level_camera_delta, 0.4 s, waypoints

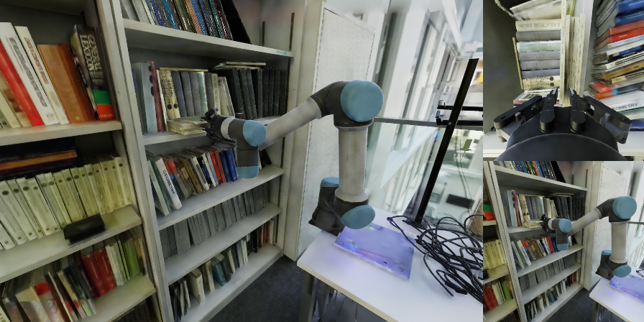R -152 140 826, -69 2 72, 2 100 -1, 26. Camera 624, 0 34 94, 100 0 0

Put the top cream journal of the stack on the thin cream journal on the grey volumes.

R507496504501499501501
